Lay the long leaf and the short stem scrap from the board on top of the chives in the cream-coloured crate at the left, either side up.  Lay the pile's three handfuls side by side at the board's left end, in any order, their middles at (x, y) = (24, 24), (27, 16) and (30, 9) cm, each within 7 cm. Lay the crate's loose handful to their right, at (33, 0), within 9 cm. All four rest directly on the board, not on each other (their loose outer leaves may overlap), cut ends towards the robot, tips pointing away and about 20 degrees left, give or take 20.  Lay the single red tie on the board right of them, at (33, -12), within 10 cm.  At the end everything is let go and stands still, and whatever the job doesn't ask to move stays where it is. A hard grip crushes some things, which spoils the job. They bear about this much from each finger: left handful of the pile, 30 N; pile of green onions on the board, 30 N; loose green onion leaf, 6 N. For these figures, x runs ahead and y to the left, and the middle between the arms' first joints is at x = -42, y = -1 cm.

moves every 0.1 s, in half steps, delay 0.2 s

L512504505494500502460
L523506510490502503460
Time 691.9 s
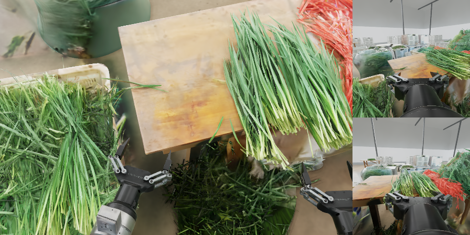C565 R586676312496523597600500505104e588659147 L485680322527526593596501472104e448660164

L554504526479506509460e471538572
L575512538469508512460e473560616
L603504550465512513464
L612508554459510515476
L613540550446514530490e312396939
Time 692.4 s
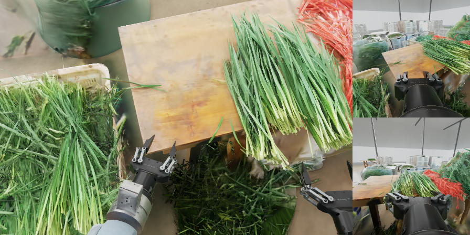C565 R586676312496523597600500505104e588659147 L496683327528544585595500469046e443666182

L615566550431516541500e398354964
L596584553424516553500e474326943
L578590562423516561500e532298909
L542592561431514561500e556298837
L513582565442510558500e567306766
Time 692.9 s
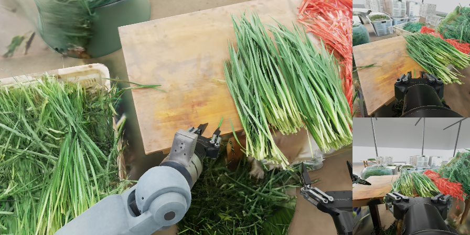C565 R586676312496523597600500505104e588659147 L526686334538565566591489460029e423659240

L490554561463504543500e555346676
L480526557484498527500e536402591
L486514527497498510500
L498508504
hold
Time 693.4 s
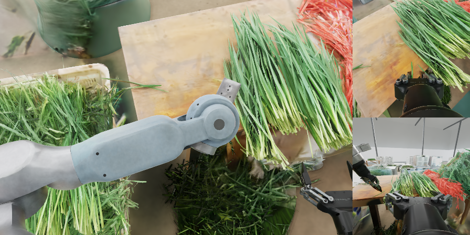C565 R586676312496523597600500505104e588659147 L532699343519590538590500456029e432632282

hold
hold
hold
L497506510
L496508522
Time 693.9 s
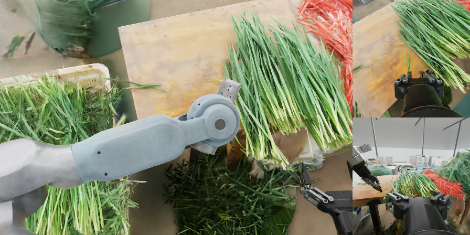C565 R586676312496523597600500505104e588659147 L531700343519590538590500456029e433631283

L491512541e505466520
L492512554e508454527
L486506551
L490506533
L499504514e505478512
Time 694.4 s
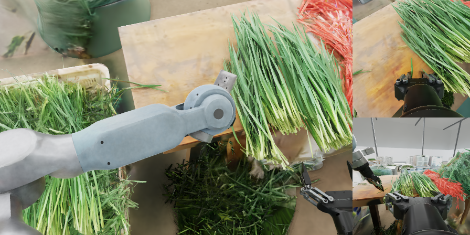C565 R586676312496523597600500505104e588659147 L530702350520590538590499455029e433626286

L502500506e505478512
L500496504
hold
hold
hold
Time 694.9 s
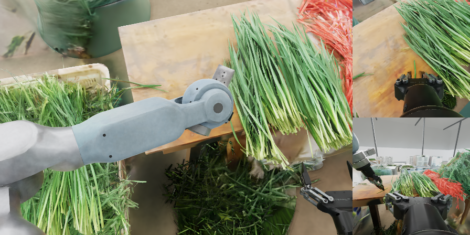C565 R586676312496523597600500505104e588659147 L529703353519590538590500456029e434622288

L502502502
L502506502
L502510500e505470514
L502512498e505460516
L496510504
L498512502
L500500500
L500500500
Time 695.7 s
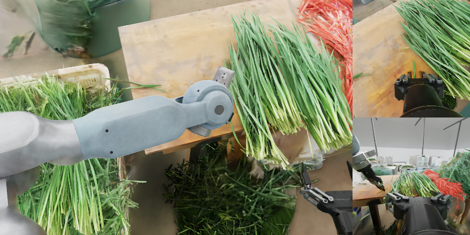C565 R586676312496523597600500505104e588659147 L530705354520590539590500456029e434618290

hold
hold
L500504500
L500506500
L500506500e500482506
L498506498e500482506
